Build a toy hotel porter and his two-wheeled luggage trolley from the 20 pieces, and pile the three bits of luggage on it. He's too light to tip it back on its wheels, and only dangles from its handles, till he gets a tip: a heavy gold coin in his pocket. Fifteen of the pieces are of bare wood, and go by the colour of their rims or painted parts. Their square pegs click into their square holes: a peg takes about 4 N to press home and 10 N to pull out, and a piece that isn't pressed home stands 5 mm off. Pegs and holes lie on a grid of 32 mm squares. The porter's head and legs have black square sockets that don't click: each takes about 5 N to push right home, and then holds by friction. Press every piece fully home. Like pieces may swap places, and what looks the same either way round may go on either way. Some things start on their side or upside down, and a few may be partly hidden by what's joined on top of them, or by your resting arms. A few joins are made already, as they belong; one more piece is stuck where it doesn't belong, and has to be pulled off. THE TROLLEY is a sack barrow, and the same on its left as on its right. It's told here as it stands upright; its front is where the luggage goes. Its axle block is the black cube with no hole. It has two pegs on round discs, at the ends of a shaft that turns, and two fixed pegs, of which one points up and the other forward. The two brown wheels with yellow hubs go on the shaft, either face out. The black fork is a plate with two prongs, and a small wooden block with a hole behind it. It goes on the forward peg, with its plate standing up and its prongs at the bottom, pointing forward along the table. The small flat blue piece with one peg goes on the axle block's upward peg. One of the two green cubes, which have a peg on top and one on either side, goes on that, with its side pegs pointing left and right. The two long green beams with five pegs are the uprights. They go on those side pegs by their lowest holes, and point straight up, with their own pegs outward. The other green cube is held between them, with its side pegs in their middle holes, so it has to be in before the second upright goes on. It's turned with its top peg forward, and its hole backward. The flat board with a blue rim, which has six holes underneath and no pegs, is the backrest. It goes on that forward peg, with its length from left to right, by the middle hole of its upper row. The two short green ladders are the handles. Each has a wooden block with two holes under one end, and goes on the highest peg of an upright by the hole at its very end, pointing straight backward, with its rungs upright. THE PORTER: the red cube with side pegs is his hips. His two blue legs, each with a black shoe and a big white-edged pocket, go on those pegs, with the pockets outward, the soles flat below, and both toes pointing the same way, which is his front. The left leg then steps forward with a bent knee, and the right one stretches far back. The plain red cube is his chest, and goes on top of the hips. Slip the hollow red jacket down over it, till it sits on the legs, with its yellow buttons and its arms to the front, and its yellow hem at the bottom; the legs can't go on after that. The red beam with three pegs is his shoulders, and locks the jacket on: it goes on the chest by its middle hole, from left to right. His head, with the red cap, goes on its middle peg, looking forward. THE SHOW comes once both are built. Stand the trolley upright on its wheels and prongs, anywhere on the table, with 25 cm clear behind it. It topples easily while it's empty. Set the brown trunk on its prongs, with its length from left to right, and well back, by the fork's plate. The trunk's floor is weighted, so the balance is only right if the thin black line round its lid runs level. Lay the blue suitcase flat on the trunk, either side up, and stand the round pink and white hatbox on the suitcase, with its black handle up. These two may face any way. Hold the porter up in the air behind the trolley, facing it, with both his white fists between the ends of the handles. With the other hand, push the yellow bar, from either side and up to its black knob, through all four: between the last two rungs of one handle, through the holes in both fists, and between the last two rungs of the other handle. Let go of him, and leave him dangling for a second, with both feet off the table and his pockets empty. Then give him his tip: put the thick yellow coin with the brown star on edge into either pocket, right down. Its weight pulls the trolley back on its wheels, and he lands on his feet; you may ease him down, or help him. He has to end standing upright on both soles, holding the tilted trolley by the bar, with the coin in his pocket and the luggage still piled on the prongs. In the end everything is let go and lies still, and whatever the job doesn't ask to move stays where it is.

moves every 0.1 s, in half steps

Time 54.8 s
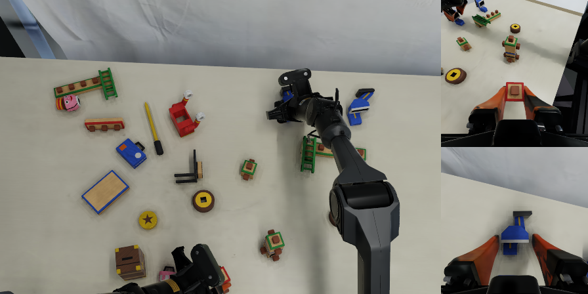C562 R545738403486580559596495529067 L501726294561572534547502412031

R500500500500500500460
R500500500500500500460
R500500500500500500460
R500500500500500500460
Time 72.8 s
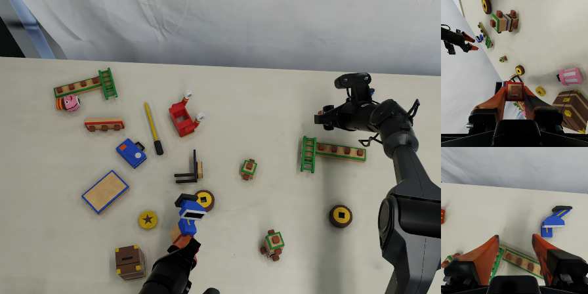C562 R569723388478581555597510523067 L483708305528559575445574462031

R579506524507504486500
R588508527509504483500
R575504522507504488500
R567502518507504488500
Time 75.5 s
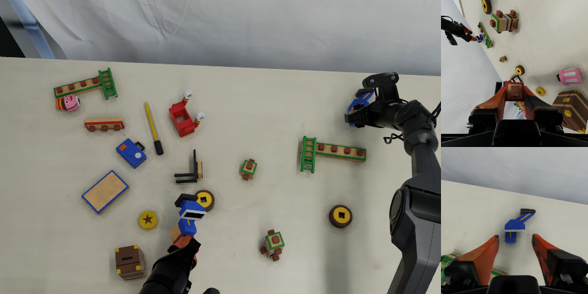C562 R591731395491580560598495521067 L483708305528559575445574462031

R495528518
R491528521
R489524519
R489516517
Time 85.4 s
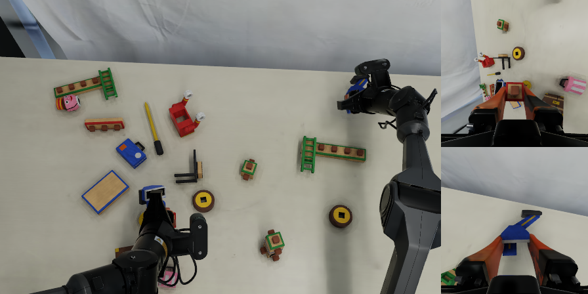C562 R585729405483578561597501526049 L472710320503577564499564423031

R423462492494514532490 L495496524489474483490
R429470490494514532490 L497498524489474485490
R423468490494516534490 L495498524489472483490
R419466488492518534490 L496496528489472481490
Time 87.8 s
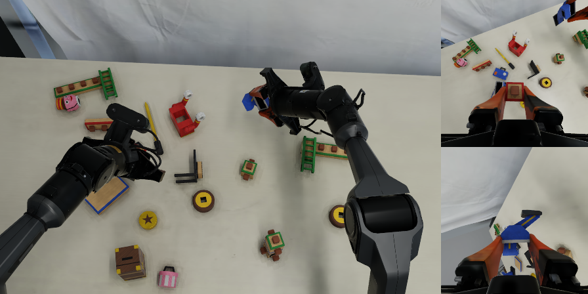C562 R519709388442566548547575453049 L456696351512586549591510460031

R421480444464516536490 L477462557502468466490
R423480442464516536490 L494470542503476474490
R425480442462516536490 L513476527503484480490
R429482440460516534490 L519486517503492488490
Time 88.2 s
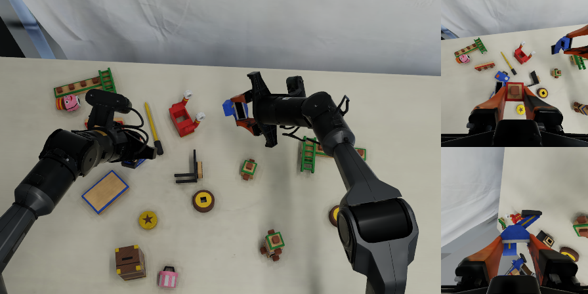C562 R507706380435564542528571435049 L453692356516584552596499473031

R431484438460514532490 L517492513504496492490
R432486436460514532490 L515494511
R432486436458514530490 L515496509
R436488435456514530490 L513496509
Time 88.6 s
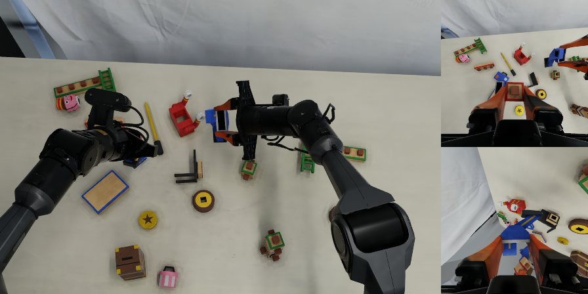C562 R497704372429561535510559420049 L454692357516584552597497474031

R438488433455514528490 L513496509
R442490433455512528490 L510496507
R444492431455512526490 L508496506
R446492431453512527490 L504498502
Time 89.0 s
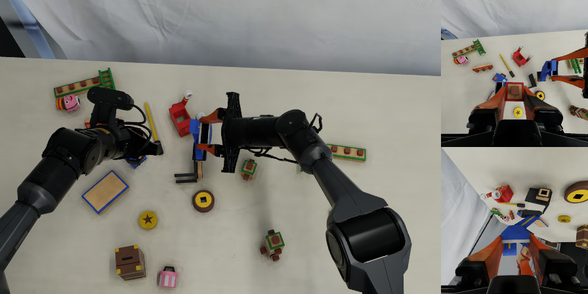C562 R488703364424558529496539408049 L455691358517583553597496474031

R448494431453512525490
R450496431451512523490
R452498428451512521490
R454498428451512521490
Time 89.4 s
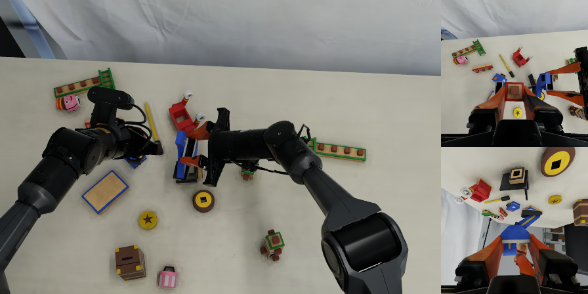C562 R480704355420556522484515402049 L455691358517583553597496474031

R458500430451512519490
R471498447465508514490
R470494458471506512490
R470492464475504511490
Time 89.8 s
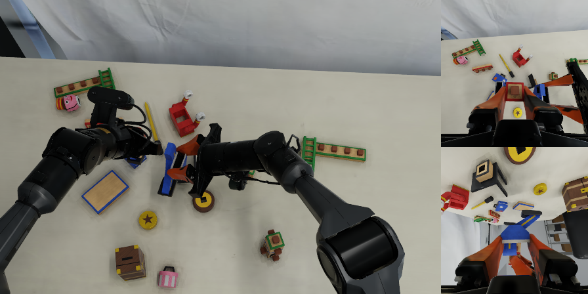C562 R475704348418555516478497402049 L455691358517583553597496474031

R470492466474504509490
R478494471480502507490
R479492481486500507490
R481490487492500504490
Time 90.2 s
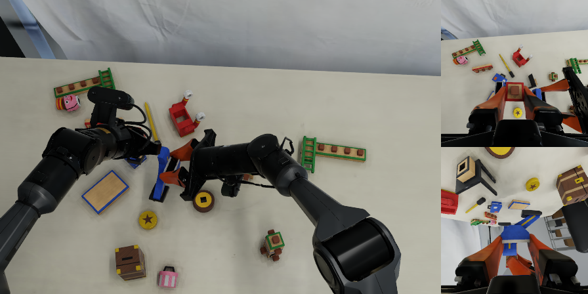C562 R472704345417554514476488404049 L455691358517583553597496474031

R480488493494500504490
R480486497
R480488501
R482492501
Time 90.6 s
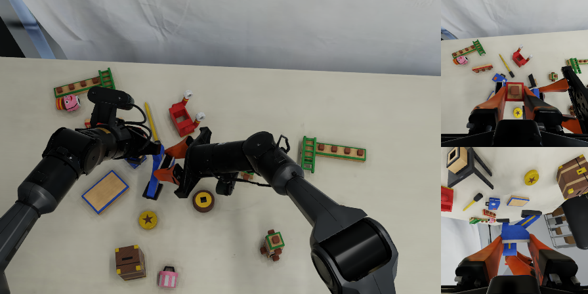C562 R469701346416552514476487404049 L455691358517583553597496474031

R488498499
R494502496
R496504496
R498504496
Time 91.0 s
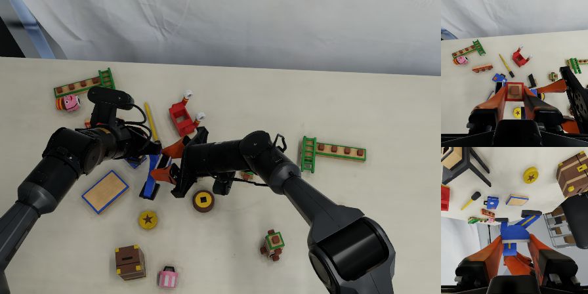C562 R468701346416552513476486404049 L455691358517583553597496474031

R498504498
hold
hold
hold
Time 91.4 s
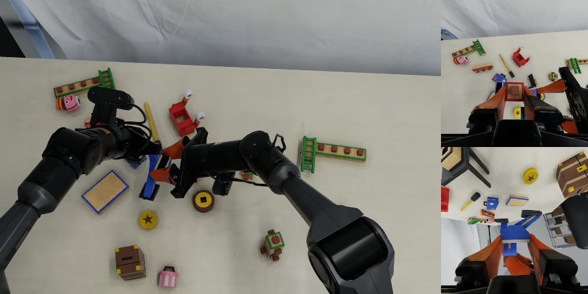C562 R467702346416553513476486404049 L455691358518583553597496474031

hold
hold
R498496502500496498490
R494492508498494494490
R492492506498494494490
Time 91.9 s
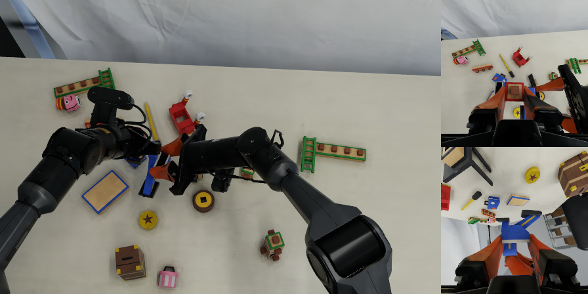C562 R467701348417554513477487404049 L455691358518583553597496474031

R492494500496496496490
R496498494
R498500494
R498500492
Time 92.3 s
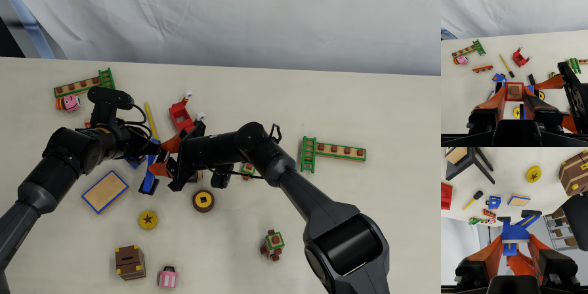C562 R467700349418555512476486404049 L455691358518583553597496474031

R498500492
R498500492
R500500492
R500500494
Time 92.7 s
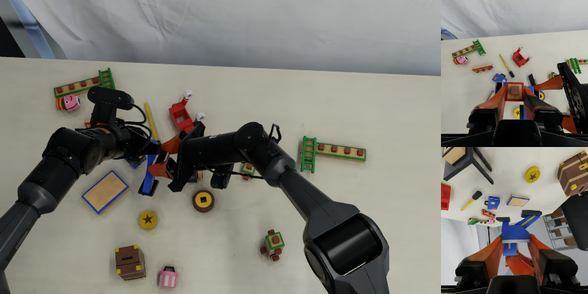C562 R466700348417555511477486404049 L455691358518583553597496474031

R500500496
hold
hold
hold
hold
R500498498
R502498498
R502498498
R500498498
R500498498
R500496498
R502498498
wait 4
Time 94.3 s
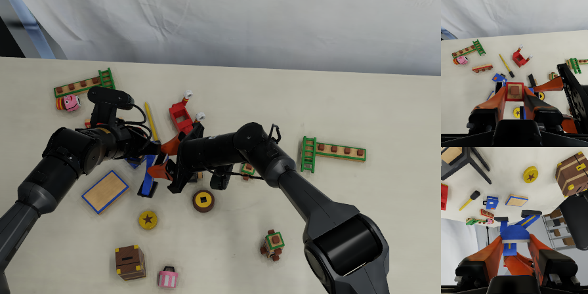C562 R466700347417555510478485404049 L455691358518583553597496474031

R502500500
R500500502
R498500502
R496500502
R494500504
R492500504
R490498507
R490500507
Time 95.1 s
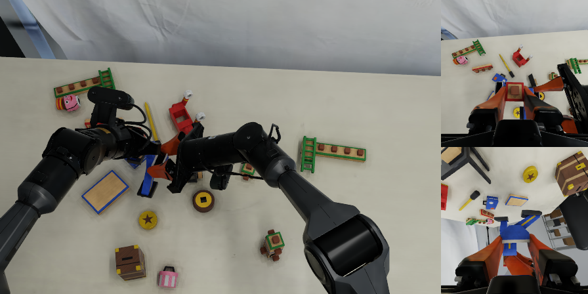C562 R466700347417555510478485404049 L455691358518583553597496474031

R492500506
R494504506
R496504508
R496504508
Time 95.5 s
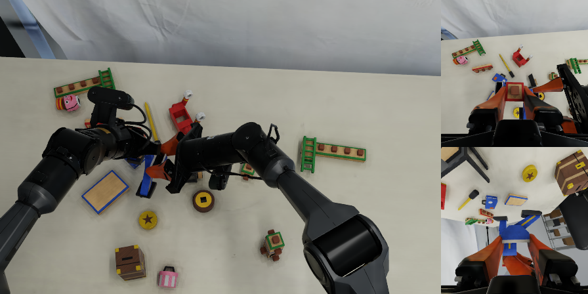C562 R465700347417555510478485404049 L455691358517583553597496474031

R496504508
R496502508
R498502506
hold
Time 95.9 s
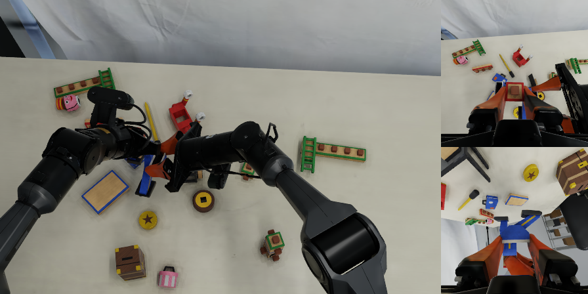C562 R465700348417555510478485404049 L455691358517583553597496474031

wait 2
R496500500
R492500502502498500490 L502498500
R488500501 L512498495498502496490
R486498499 L522498493498502494490
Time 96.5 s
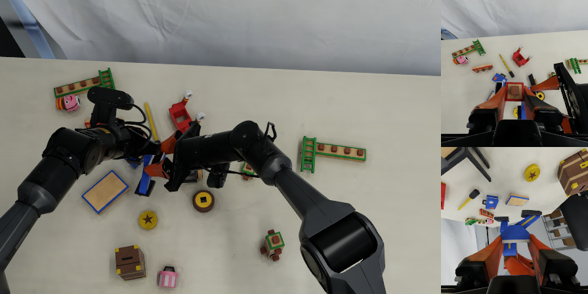C562 R464701348418556510478485403049 L455691358518583553597496474031

R477494491500498504490 L537498488498504492490
R469492484500496504490 L551496483497506488490
R469492484500496504490 L551496483497506488490
R473492485500496504490 L541496488497504490490
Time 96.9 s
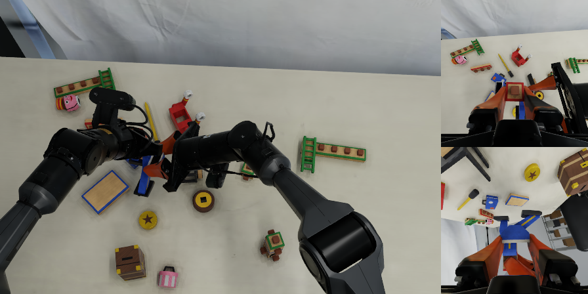C562 R464701348418556510478486403049 L456691357518583553596496474031

R473492485500496504490 L541494488497504490490
R473492485500496504490 L541496488497504490490
R473492485500496504490 L541496488497504488490
R479492491 L532496490498504492490
R486494495500498504490 L522496495500502494490
R490494497 L516496495
R492496498500500502490 L512498497498500496490
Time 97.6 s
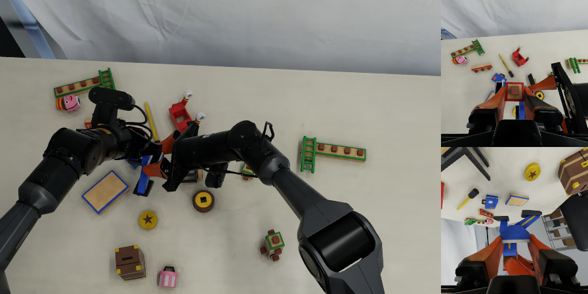C562 R463701348418556510479486403049 L456691357518583553596496474031

R496496500 L508498500
R498496502 L504498500500500498490
R498496502 L504498500
R498496502 L498498502500500500490
R500498502 L492500504500498502490
L494498502
L496498502
L496498502
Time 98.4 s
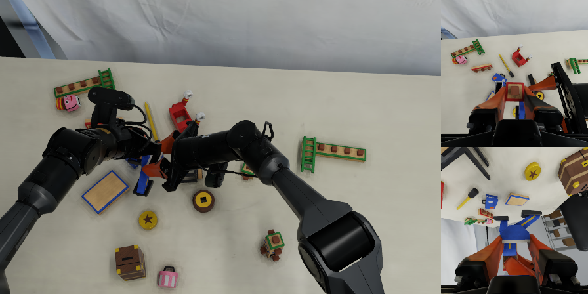C562 R463701348417556510479486403049 L456691358518583553597496474031

L496498502
L496498502
hold
hold
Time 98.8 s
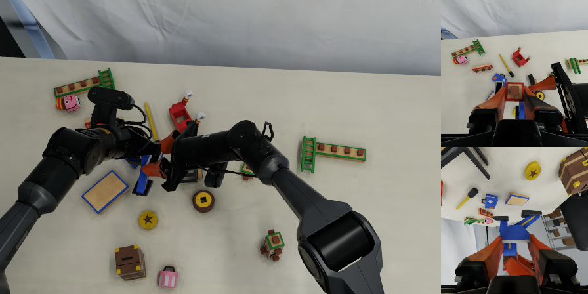C562 R463701348417555510479486403049 L455691358518583553597496474031

R500498500500500500516
R500500500500500500516
R500500500500500498513
hold
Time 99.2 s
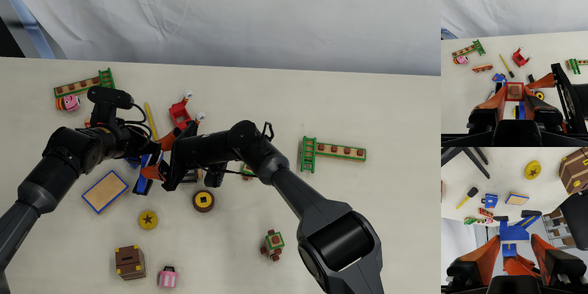C562 R463700348417555510479485403063 L455691358518583553597496475031

hold
hold
hold
hold
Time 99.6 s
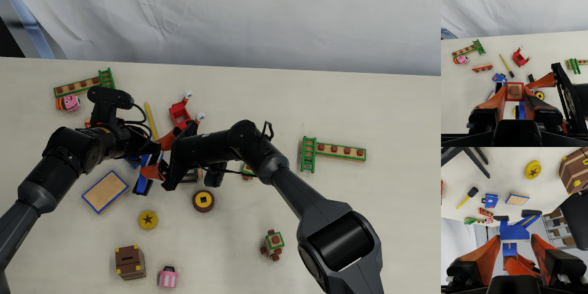C562 R463700348417555510479486403063 L455691358517583553597496475031

hold
hold
hold
R514492497
R528484497
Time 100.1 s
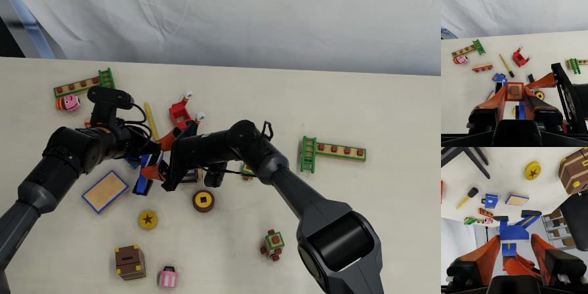C562 R463700348417555510479486403063 L455691358517583553597496475031

R556478501504504496500 L513480511506502498490
R581476508507508490500 L527458525512504495490
R573482510507508490500 L527456525514504495490
R573490512509510487500 L536450528516504495490
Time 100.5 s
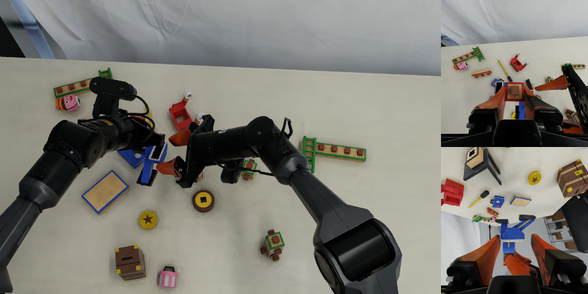C562 R473696349420558514476491403063 L458686361520580557596495473031

R575498514509512483500 L542448534518504495490
R585500517511514481500 L548438541520504495490
R567500520509514485500 L538452532516504495490
R571498522511516483500 L544460536514504495490
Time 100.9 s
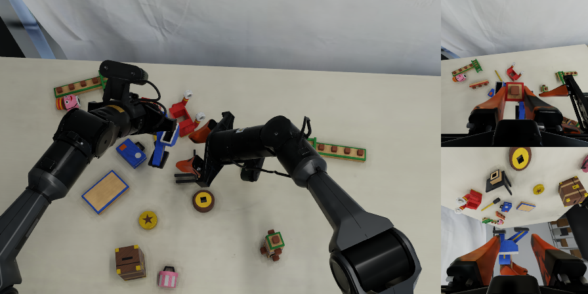C562 R483695350425564520472497404063 L465678367523574563595496471031

R575498520513516481500 L554466541514504495490
R587498521515518479500 L565462549516506495490
R571498520513514485500 L552470535514504495490
R573496518513516485500 L556482537512504495490
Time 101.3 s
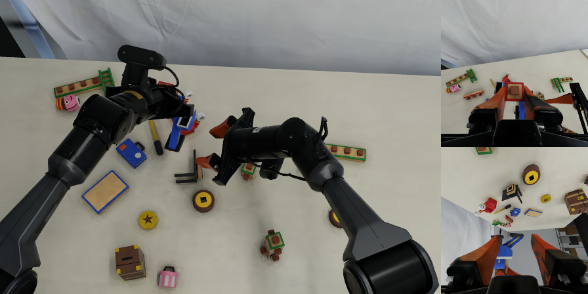C562 R493694352433569528467506406063 L474674373525571566595496468031

R579496516515516483500 L564492541512504497490
R589494515517518479500 L575496548512506497490
R571496514513514483500 L560496537510506497490
R571494514513514485500 L558504533508506498490
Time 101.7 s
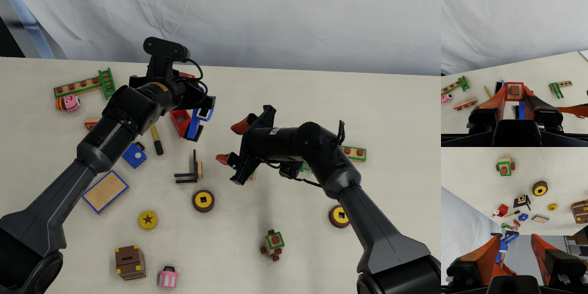C562 R503693353441572537462516409063 L483676380527569568594498465031

R575494510513514485500 L562514535508504498490
R585492509515516481500 L572524536508504498490
R567494510513514485500 L558518527506504498490
R559494509511512487500 L551528523504504498490
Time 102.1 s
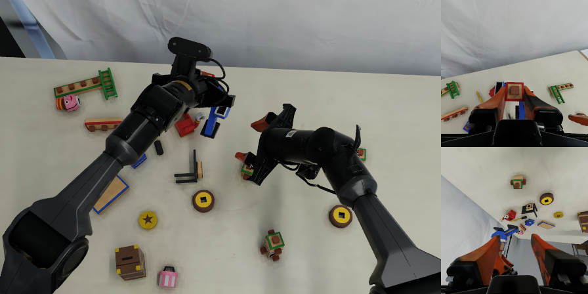C562 R513691354449574544459524412063 L493682385528569567593499463031

R554494507509512489500 L549534521504504500490
R558494505511512487500 L555546523502504500490
R548496505509510489500 L543534518
R532498506508508494500 L543540514502504500490
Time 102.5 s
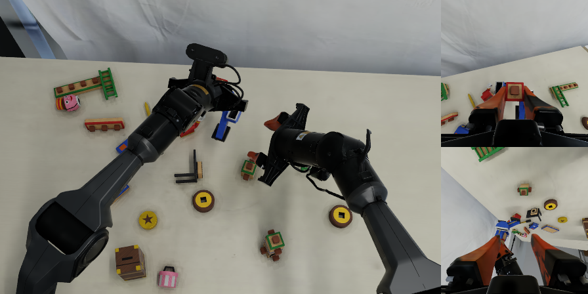C562 R519690354455575548457530415063 L499692388527570566592500462031

R520500507504506498500 L541546514502504502490
R514500505 L543554516500504502490
R514500505 L535542510
R512500505 L528538506500502500490
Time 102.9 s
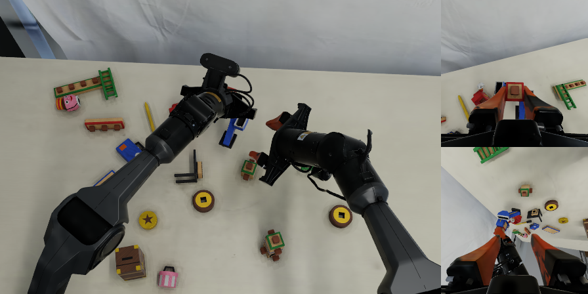C562 R520690354455575549457530415063 L504703389526573563592502460031

R512500505 L522532505502502500490
R510500503 L520528507
R508500502 L520524505504502500490
R504500502 L518518503
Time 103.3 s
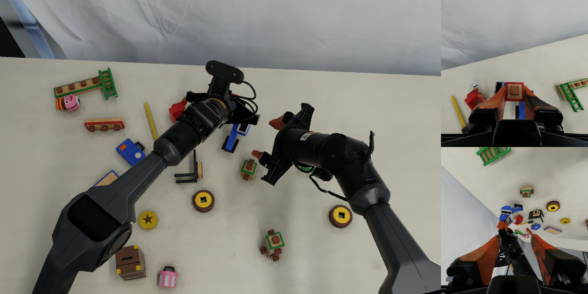C562 R521690354456575550455531416063 L506710390525574562592503460031

L514516501
L512508503
L510504503
L508508502
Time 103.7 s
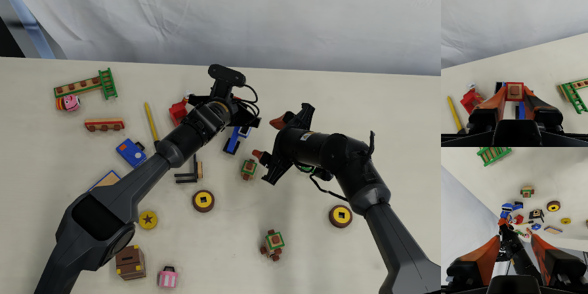C562 R521690354457574551455531416063 L507712390525574563592503460031

L508512500
L508514500
L508510500
L508502498
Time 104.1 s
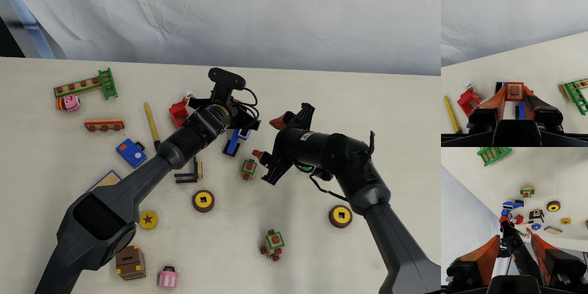C562 R521690354457574551456531416063 L507715390524574563592503461031

L508496498
L508494498
L508492500
L506492500
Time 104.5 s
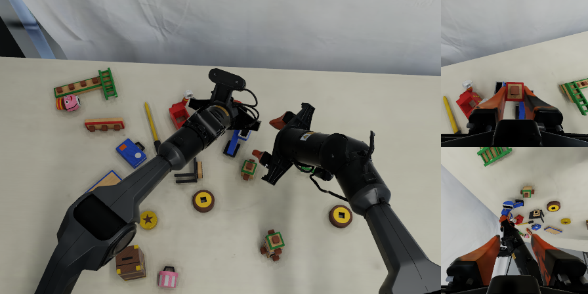C562 R521690354457574551456531416063 L507715390525574563592503460031

L506494500
L504494500
L502492500
L502494500
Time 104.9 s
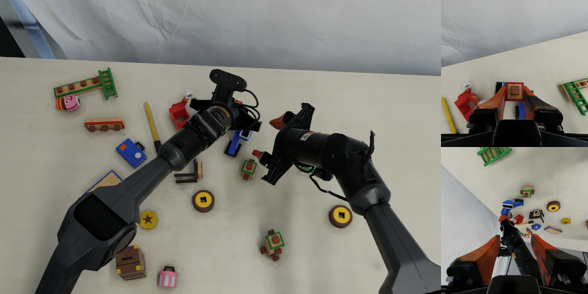C562 R521690354457574551456531416063 L508715390525573563592503460031

L500494500
L500494500
L500494500
L500494500
L500496500
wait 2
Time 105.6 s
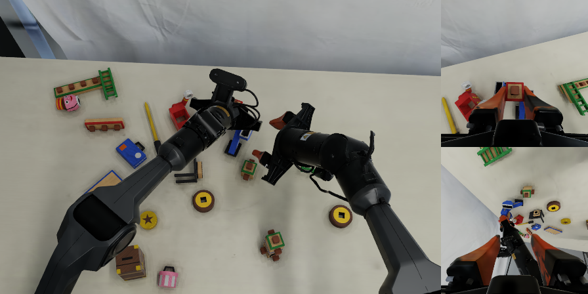C562 R521690354457574551456531416063 L508715390526573564592503460031

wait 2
L498506498
L498512498
L498512498
L498512500
